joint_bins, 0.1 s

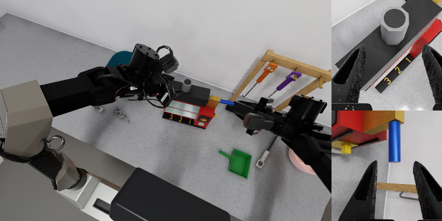R joints 11 112 -89 12 39 -88, 458 -130 230, 39 78 -50, 70 10 70, 40. L joints -30 100 -88 17 -6 4, 412 100 288, 66 -48 -57, -59 -81 0, 59. Camera 128 4 727, 38 18 -91, 42 -91 0

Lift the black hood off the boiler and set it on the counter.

128 128 127 128 128 128 99 128 128 128 128 128 128 145
